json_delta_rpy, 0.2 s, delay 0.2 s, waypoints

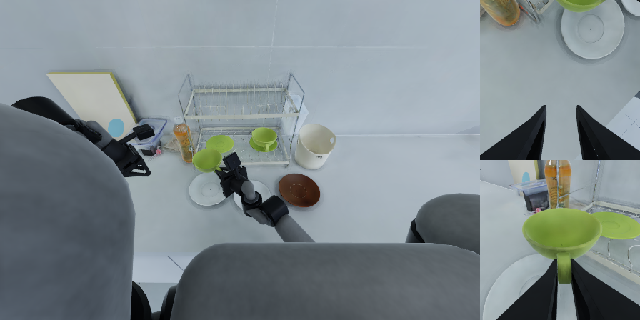R 456 138 99, 70 69 -20, 70 -71 -1, 14. L 400 355 171, 21 -31 -93, -74 -67 7, 34. Base. Camera 63 61 563, 70 1 -72, 0 -100 0

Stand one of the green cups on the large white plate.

{"right": {"position": {"x": -20.4, "y": -2.9, "z": -6.0}, "rotation": {"roll": -0.3, "pitch": -0.8, "yaw": 1.5}, "grip": 0.00}, "left": {"position": {"x": 0.0, "y": -0.1, "z": 0.0}, "rotation": {"roll": -0.5, "pitch": 0.0, "yaw": 0.1}, "grip": 0.38}}
